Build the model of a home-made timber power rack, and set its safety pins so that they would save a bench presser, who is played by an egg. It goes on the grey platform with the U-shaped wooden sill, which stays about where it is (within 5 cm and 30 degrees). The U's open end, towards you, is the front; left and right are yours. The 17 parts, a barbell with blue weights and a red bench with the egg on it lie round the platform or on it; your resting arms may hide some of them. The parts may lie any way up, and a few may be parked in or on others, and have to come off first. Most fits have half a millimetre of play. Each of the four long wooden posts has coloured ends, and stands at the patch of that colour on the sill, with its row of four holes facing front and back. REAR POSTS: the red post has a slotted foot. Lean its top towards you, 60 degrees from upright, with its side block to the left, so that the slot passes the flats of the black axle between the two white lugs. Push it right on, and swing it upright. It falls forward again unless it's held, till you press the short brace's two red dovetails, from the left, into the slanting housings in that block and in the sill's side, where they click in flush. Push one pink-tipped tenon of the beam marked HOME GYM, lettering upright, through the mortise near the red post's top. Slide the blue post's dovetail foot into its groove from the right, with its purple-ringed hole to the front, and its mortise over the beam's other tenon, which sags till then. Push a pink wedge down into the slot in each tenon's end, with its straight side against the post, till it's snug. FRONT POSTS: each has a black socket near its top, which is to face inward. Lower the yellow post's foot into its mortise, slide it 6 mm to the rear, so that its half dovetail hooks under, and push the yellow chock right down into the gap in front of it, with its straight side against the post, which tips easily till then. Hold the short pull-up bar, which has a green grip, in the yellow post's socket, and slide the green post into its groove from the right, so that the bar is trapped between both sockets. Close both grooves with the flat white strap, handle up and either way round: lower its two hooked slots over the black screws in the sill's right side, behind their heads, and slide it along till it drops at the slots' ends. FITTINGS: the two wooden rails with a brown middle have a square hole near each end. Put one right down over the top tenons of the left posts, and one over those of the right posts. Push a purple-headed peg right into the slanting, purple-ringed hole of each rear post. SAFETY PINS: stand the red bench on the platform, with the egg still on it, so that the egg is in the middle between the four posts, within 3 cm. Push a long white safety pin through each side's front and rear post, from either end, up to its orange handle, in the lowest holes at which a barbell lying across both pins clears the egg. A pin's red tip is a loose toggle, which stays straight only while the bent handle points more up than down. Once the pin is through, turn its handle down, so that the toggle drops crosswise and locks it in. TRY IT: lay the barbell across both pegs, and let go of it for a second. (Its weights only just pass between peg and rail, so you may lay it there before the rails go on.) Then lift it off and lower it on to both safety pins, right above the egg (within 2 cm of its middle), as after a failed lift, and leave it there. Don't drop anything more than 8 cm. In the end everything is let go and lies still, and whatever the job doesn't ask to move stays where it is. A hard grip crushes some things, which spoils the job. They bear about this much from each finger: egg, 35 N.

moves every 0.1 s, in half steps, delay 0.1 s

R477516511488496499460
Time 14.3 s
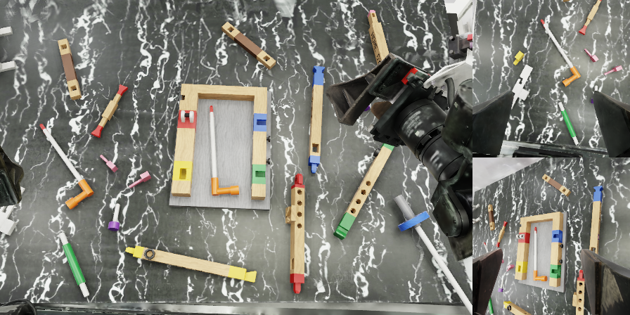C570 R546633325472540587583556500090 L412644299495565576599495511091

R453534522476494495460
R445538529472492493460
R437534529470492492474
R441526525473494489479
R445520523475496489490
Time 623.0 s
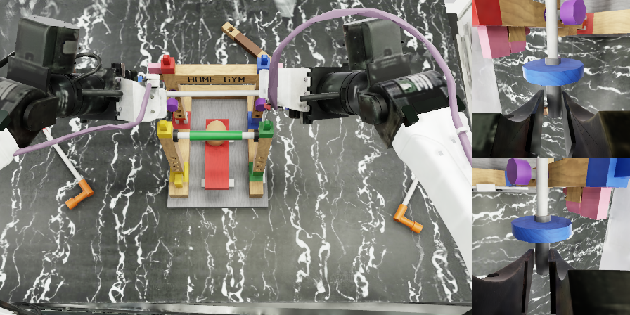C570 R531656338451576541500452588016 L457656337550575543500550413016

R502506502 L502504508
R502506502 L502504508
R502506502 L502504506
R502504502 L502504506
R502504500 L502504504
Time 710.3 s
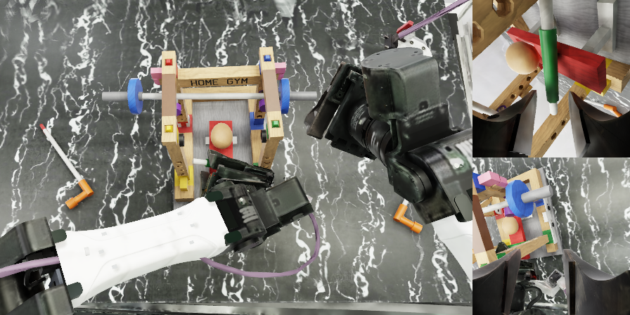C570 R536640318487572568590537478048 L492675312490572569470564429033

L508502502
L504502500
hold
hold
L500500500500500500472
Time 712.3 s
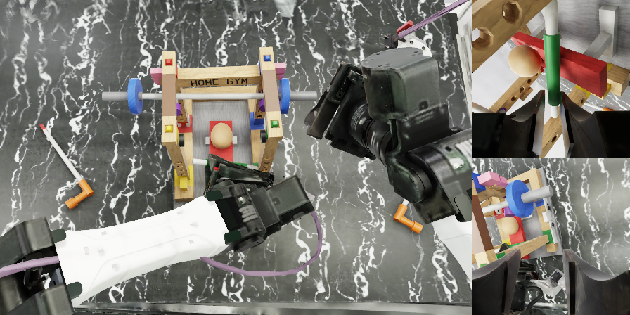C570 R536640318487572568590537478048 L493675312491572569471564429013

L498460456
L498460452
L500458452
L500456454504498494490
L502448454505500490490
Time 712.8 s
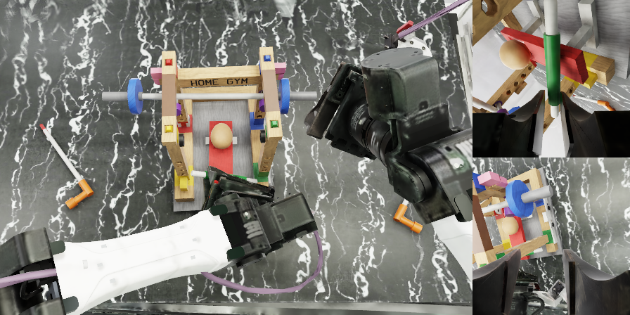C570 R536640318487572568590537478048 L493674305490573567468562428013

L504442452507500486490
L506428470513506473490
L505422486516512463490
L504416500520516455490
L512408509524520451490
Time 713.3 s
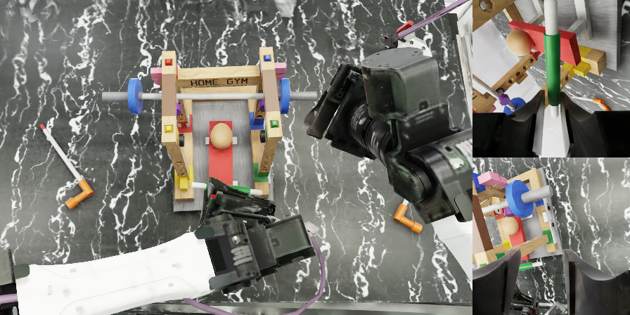C570 R536640318487572568590537478048 L492667300502571570473568432013

L524404507527524449490
L528406503527526449490
L521408513528524451490
L517406525530522452490
L517424523522516463490
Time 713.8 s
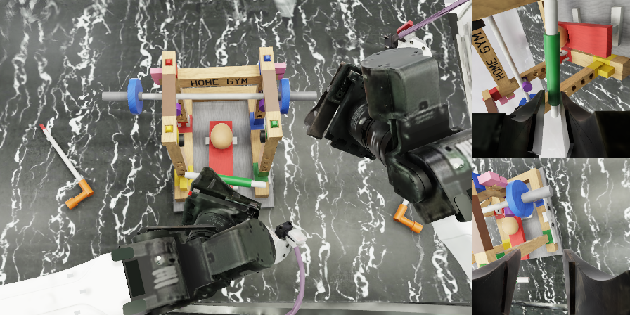C570 R536640318487572568590537478048 L493653301529557577484582445013

L519444519517510473490
L520462507509506484490
L516478501505506490490
L510484499504504492490
L510484499504502492490
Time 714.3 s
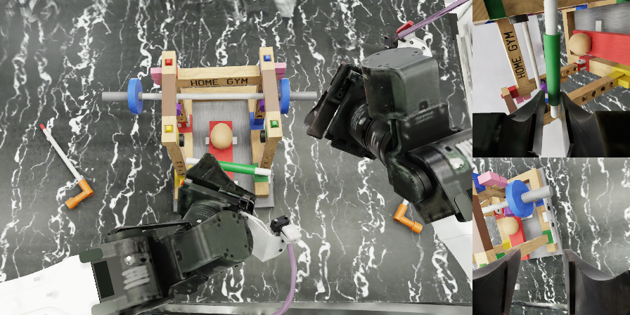C570 R536640318487572568590537478048 L494648303536550579489586450013

L508486500504502492490
L504488500502500494490
L500490498
L500494498
L500496498
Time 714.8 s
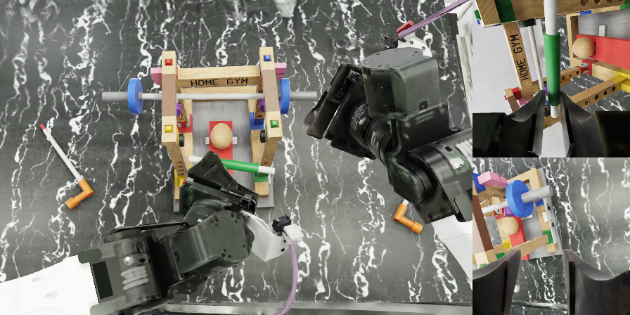C570 R536640318487572568590537478048 L495647303538548579491587452013

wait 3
R530506504499510486500
R562512507499520474500
R572508506495528476500
R578502502489532483500
R564492497480534499500
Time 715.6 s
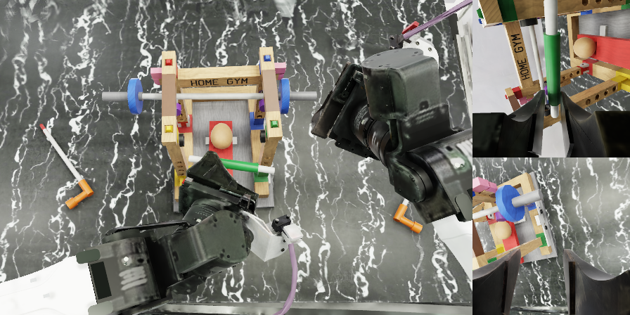C570 R542641317496573568591531472048 L495647303538548579491587452013

R546480496477536513500
R530476492473536523500
R519484485467534530500
R515496481462532532500
R511504479458532534500
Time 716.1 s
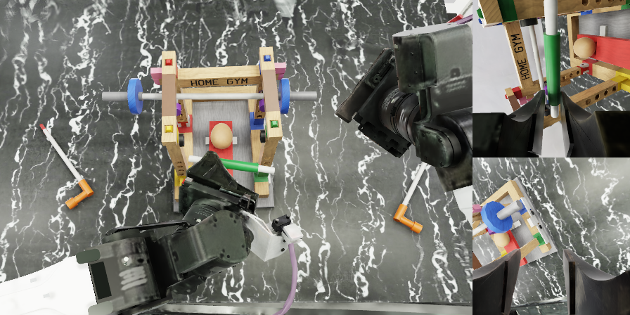C570 R548637318500582558579536450048 L495647303538548579491587452013

R509510480456530532500
R507512478456530532500
R505514480456528532500
R503514480456528532500
R501516480454526534500
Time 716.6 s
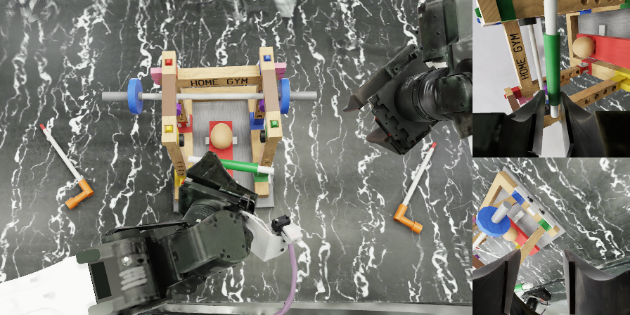C570 R550640317492592538561534428048 L495647303537548579491587451013

R499518482454526534500
R495518482452524534500
R493518480452524534500
R487516483452522536500
R485516481452522538500
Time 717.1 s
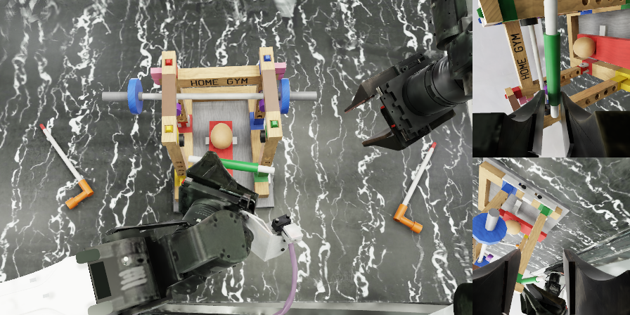C570 R550645317478596516543524413048 L495647303537548579491587451013

R481514483454520540500
R477512483454518542500
R473506485454516544500
R469502486456516546500
R463498488460516548500
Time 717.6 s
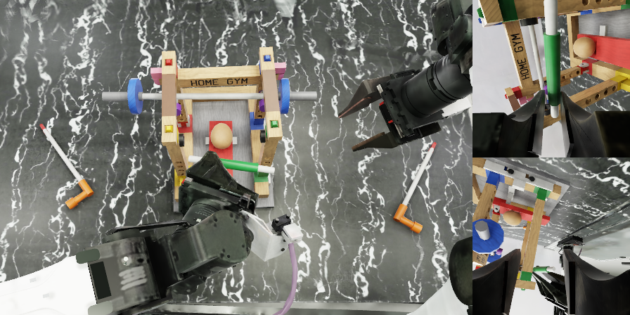C570 R547651317456590497529511405048 L495647303537548579491587451013

R469492488470514538500
R477490485477510527500
R487492483479506517500
R493494482481506513500
R495498482480504509500
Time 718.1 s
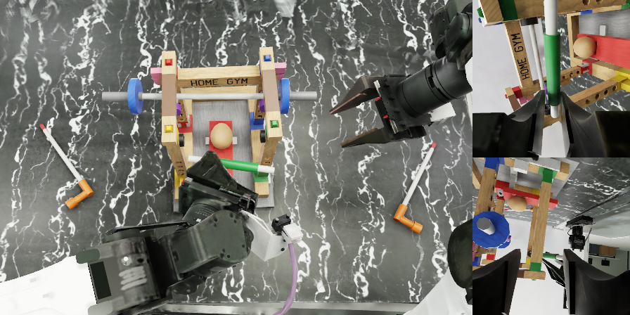C570 R544650317447584495525510404048 L495646303537548579491587451013

R497498482482504509500
R497500484484504507500
R499500486488502505500
R499498490492502502500
R500498492
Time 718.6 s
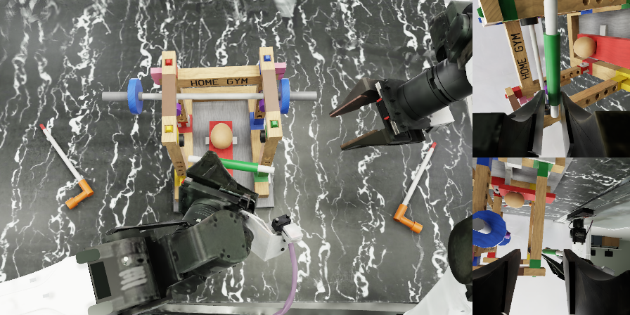C570 R543649316444582491523505403048 L495646303537548579491587451013

R500500494
R500500494
R500500494
R500500494
R500500494
R500500496
R500498496
R500498496
R500498496
R500498496
R500498496
R500498496
R500498496
R500498496
R500498496
R500498496
R489490487495508512500
R479480477493516524500
R463488480498516536500
R452488492512514543500
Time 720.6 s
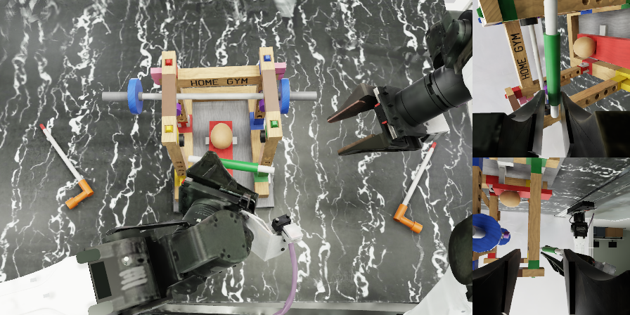C570 R541651311438577485518496402048 L495647303537548579491587451013

R447480517524512543500
R446480541532510538500
R451474551534510532500
R450472547529510529500
R458472538525510525500
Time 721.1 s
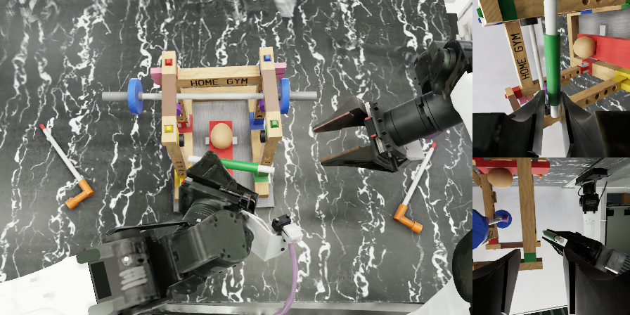C570 R533650310423562487511494401048 L495647303537548579491587451013

R464472534523510521500
R468472532523508519500
R467474528523508517500
R465478526523506517500
R465482524523506515500
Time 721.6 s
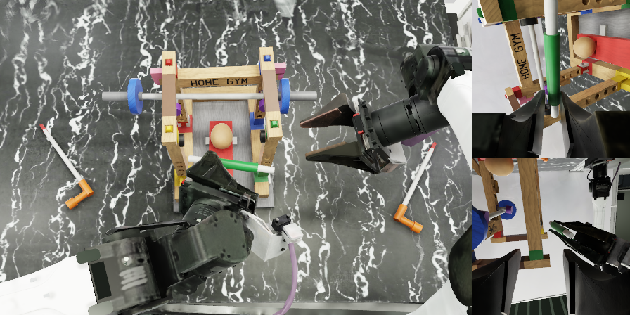C570 R528649310418555488507489401048 L495647303537548579491587451014

R465484526525506515500
R467486526525506513500
R471486525527506513500
R473488527529504511500
R477490527531502510500
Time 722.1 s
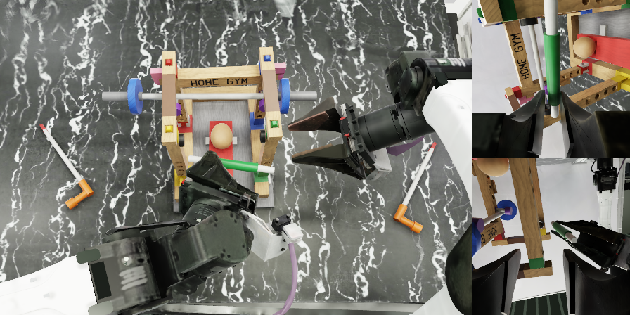C570 R524650310415552489504485401048 L495647303537548579491587451014

R477490525531502510500
R479488525531500510500
R483486523532500508500
R487480525532500508500
R489480525532500508500
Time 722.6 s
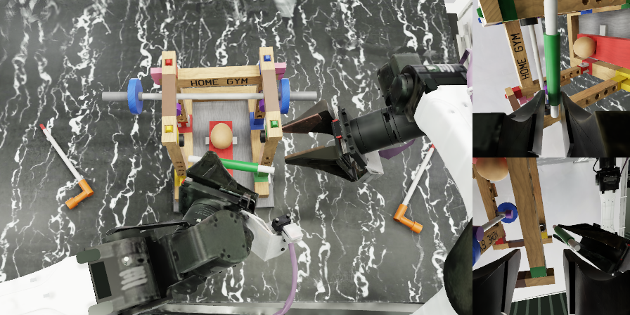C570 R522652310415552489503484401048 L495647303537548579491587451014

R491478522532500508500
R491478522532500508500
R491480520530500508500
R493486520526500507500
R495496520518500503500
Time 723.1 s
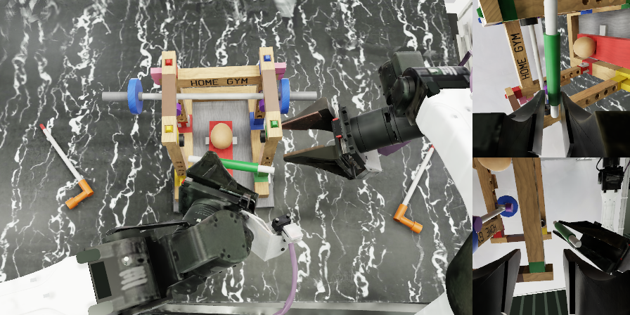C570 R521649311414550493503492400048 L495647303537548579491587451014

R499502518514500501500
R501504514510500499500
R501504510506500500500
R500504506
R500504502
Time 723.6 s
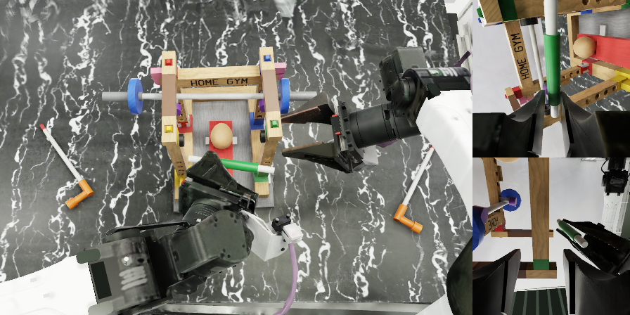C570 R520649313413549496503499400048 L495647303537548579491587451014

hold
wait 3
R494512500
R488522501
R482530501
R482530503
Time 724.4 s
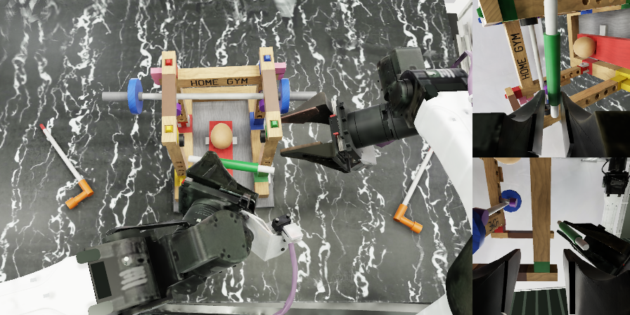C570 R519651313413549496504498400048 L495647303537548579491587451014

R486524507
R488520509
R490520506
R490520505
R490520505
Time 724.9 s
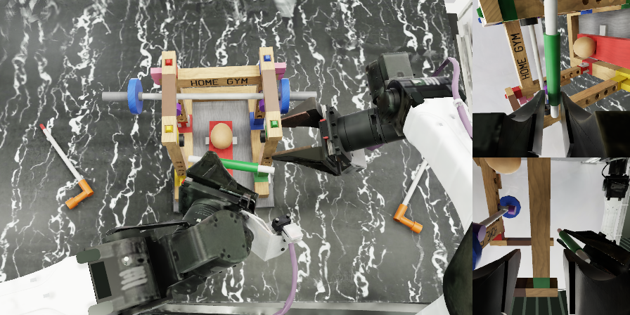C570 R517653313413549496504498400048 L495647303537548579491587451014

R490522505
R490520503
R494518502
R496512504
R498508504
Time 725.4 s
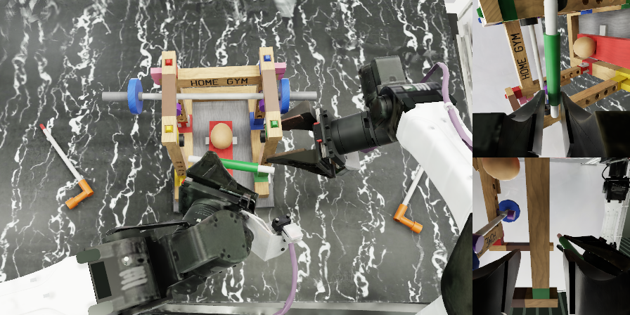C570 R515655313413549496504498400048 L495647303537548579491587451014

R500508504
R500508502
R500508502
R500508500
R500508500
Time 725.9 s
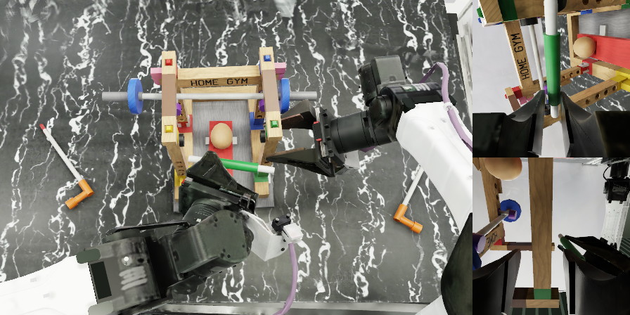C570 R515655313413549496503498400048 L495647303537548579491587451014

R500506500
R500504500
hold
hold
R502502500500500498461
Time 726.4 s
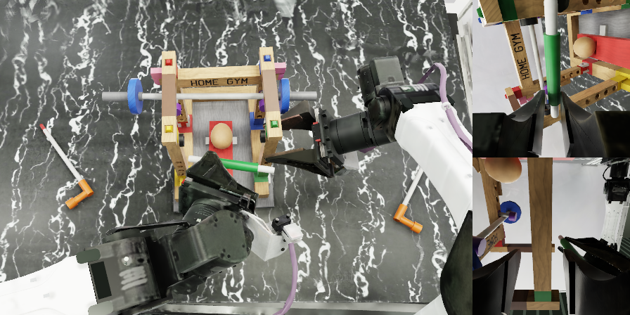C570 R515656313413549496503498400042 L495647303537548579491587451014

R502502500500500498461
R502502500500500498472
R500502500500500498490
R500502500500500498490
R500502500500500498490
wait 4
L500498508
L499498514
L499496520
L501498522498502500490
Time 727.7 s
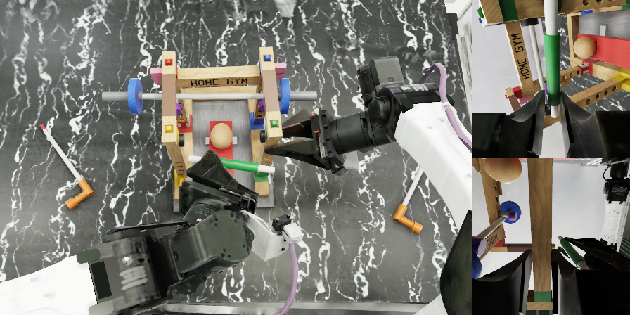C570 R515656313413549496503498400020 L495646304537548580492587451014

L501498522
L505498520
L505500520498506498490
L507500518498506498490
L507500514500506498490
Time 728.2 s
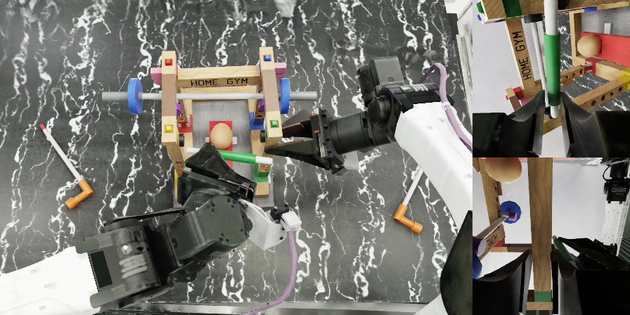C570 R515656313413549496503498400020 L494646307536549579492587451014

L506500508
L508500506
L506502504
L504502504
L502502504
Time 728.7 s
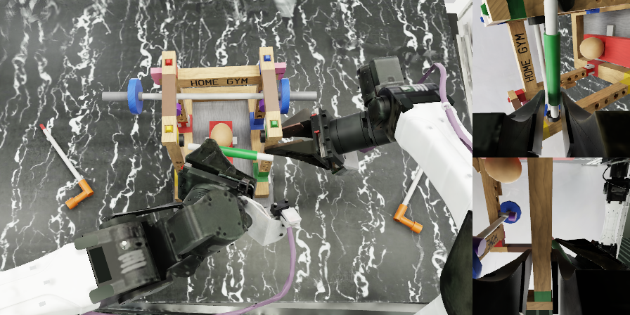C570 R515656313413549496503498400020 L495646308538548579491587451014

L500504502
hold
L500504500
L498504500
L498504498
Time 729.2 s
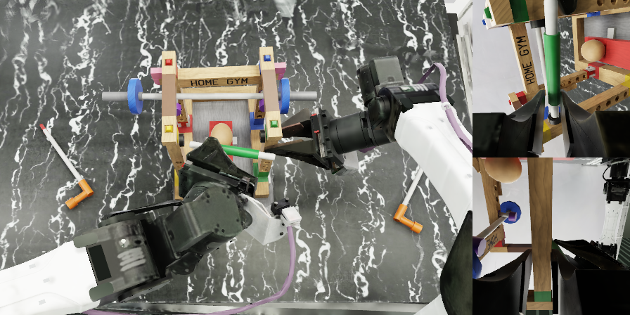C570 R515656313413549496504498400020 L495646309539548578491587451014

L498504500
L498504500
L492504504498496502490
L488504509
L490504506
L492502504
L496502498
L498502498
L498502498
L498502498
L498502498
L498502498
hold
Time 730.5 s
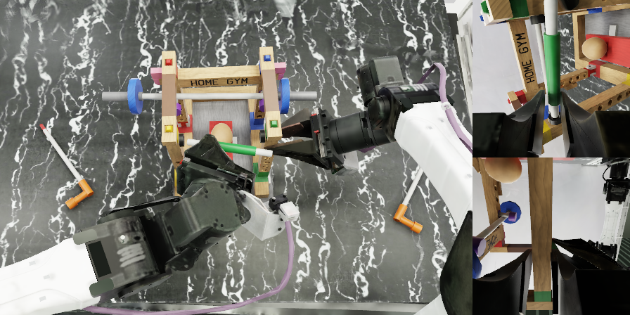C570 R515656313413549496504498400020 L494646310538548579492587451014

hold
hold
hold
hold
hold
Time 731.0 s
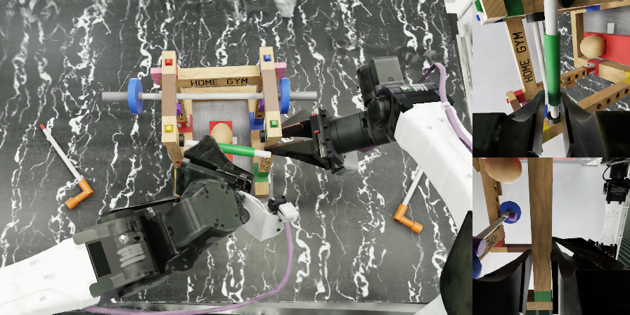C570 R515656313413549496504498400020 L494646310537549579491586450014

hold
L498498502500498498490
L496498506
L494498508500496498490
L491498510
L491496510500494498490
L491498510
L493498510
L493496510
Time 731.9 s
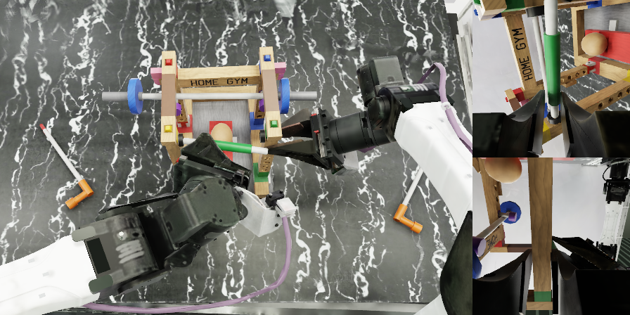C570 R515656313413549496504498400020 L492647311535549579492586450014

L494496508
L498496504
L500498498
L500498494500502498490
L498500494
L494500496500500500490
L494500498
L494500496
L494500496
L494498496
L494500496
L494500496
L494500496
L496500496
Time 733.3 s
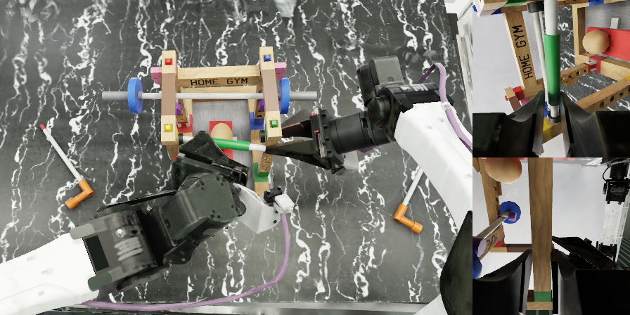C570 R515656313413549496504498400020 L492646311535550579492586450014

L496500498
hold
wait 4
L496498502500498498490
L492494502500498496490
L492494504
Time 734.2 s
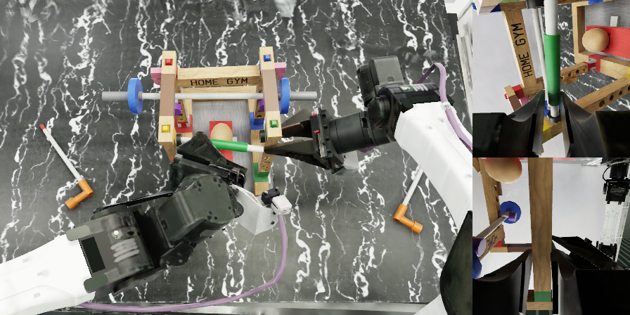C570 R515656313413549496504498400020 L491646311535550579492586450014

L494496506
L498498506
L500502504
L500502500
L502504498
L502500496
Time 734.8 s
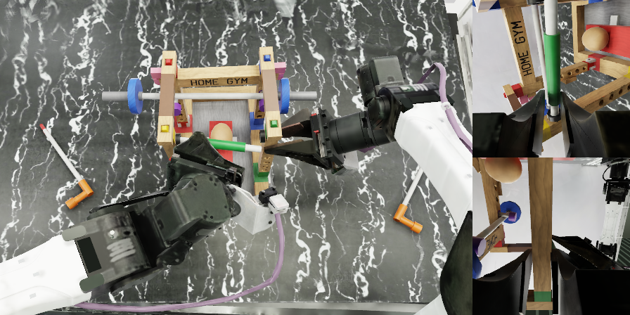C570 R515656313413549496504498400020 L490646311536550579493586449014

L500498496
L498496500
L498494502
L498494504
L498494508
L500496504
L502498500
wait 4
R504500502498502502490 L498498502500496502490
R506500502 L496500502498494502490
R508502502498504504490 L494500502498492504490
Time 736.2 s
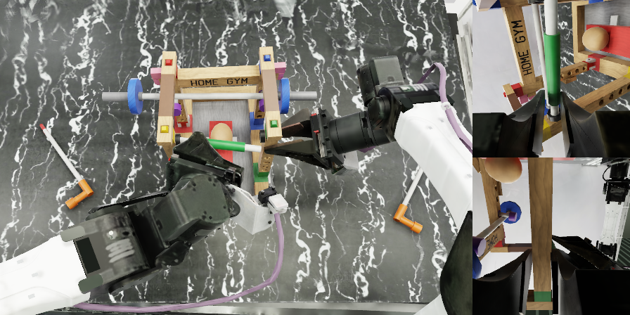C570 R515656313413549496504498400020 L490646311535549579494586449014

R510504501 L492500504498490506490
R508504500 L492500504498490506490
R508504500 L492502504500492508490
R508504500 L492500504500494508490
R508504500 L492500502500494508490
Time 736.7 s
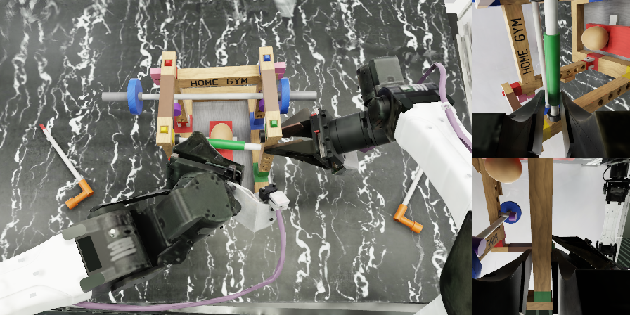C570 R515656313413549496504498400020 L490646311534550579496585448014

R508504500 L492500502500494508490
R508504500 L492500502500494508490
R506504500 L492500502502494506490
R504504498 L492500502502496504490
R502504498 L492500502
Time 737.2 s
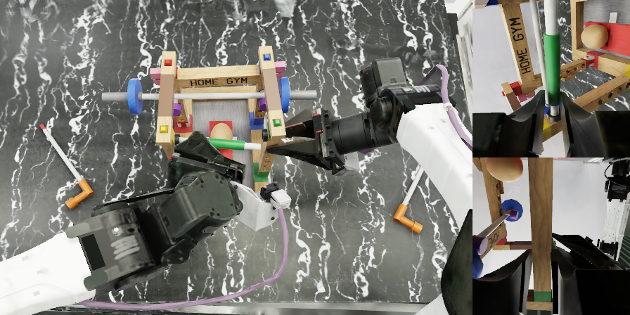C570 R516656313412547497502498400020 L490646311532551580495585448014

R502504498 L494500502
R502504498 L494500502
R502504498 L494500502
R502504498 L494500502
R502504498 L494500502
L494500502
R498502498 L496498502500494502490
R498502498 L498498502500490500490
R498502498 L498498504500486500490
R498504498 L496498504500484500490
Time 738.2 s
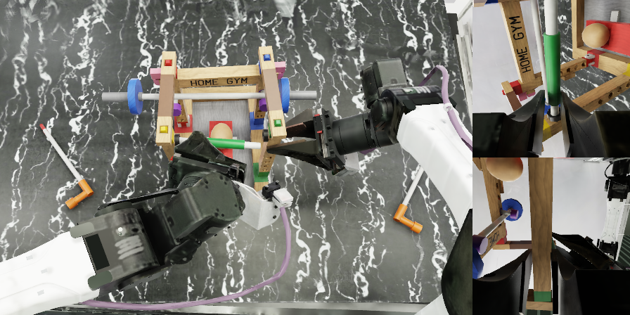C570 R516656313412547497502498400020 L490646312529551581496585448014

R498504498 L496498506500484500490
R498502498 L494498504500484500490
R498502498 L494498506500484498490
R498502498 L494498504500484498490
L494498502500488500490
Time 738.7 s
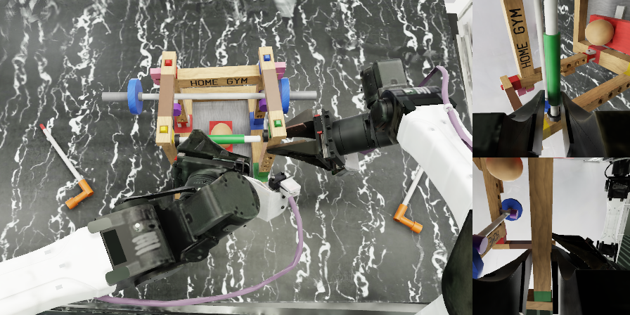C570 R516656313412547497502498400020 L490646313521550584501586448014

L494498500500492500490
L496498500
L496500500
L496500500
L496500498
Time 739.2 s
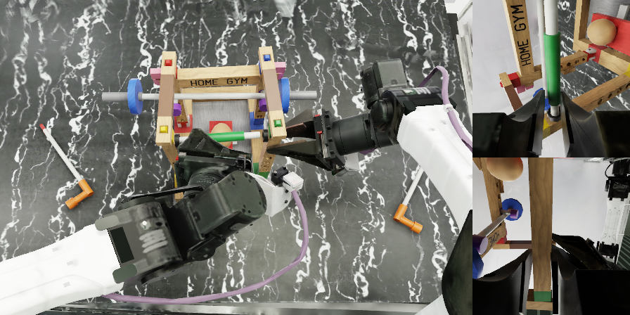C570 R516656313412547497502498400020 L490646313519550584503586448014

L496500498
L496500498
L496500500
L496500500
L496500500
L496500500
hold
R496502500500500496490 L498498500
R494502498 L502498500500502500490
R492502498500500494490 L504498500
R490502499 L506498500502504500490
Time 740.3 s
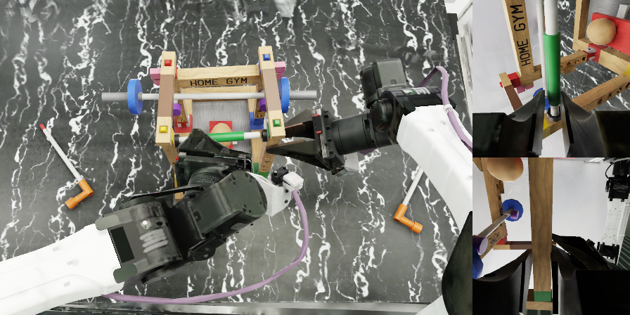C570 R515656313412548497502498400020 L490646313519550584503586448014

R492502498 L506498500
R494500498 L504498500
R496500498
R496500498
R496500496
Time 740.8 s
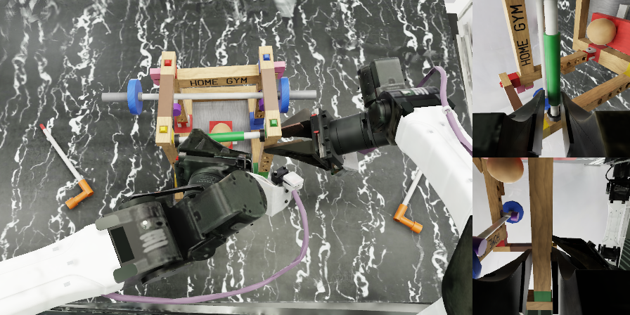C570 R515656313413549498501498400020 L490646313519550584503586448014

R496500496
R496500498
hold
hold
hold
hold
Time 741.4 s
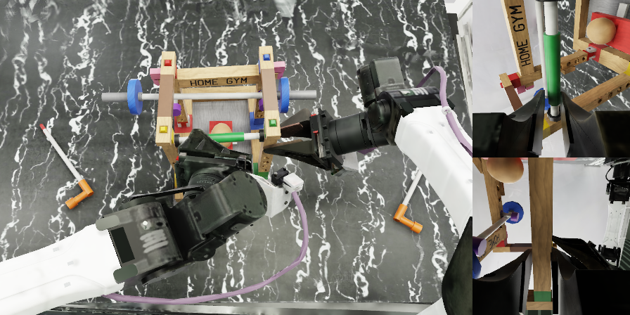C570 R515656313413550498501498400020 L490646313519551584501586448014

L504498500
L504498500
R498500496500496500490 L506498500
R498500496 L506498500500498498490
R498500496 L508498500
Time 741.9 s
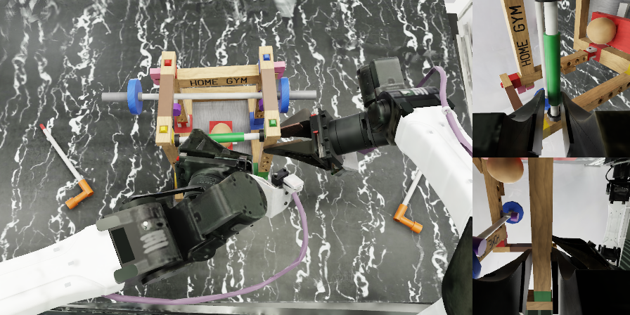C570 R515656313413550498501498400020 L490646313519550584501586449014

R498500496 L508496502500498496490
R498500496 L508496504500496494490
R498500496 L510496503500496494490
R498500496 L510496503500496494490
R498500496 L510496503500496494490
R498500496 L510496503500496494490
R498500496 L510496503500496494490
R498500496 L510496503
R498500496 L510496501
R498500496 L510498501
R498500496 L510496501
R498500496 L510496501
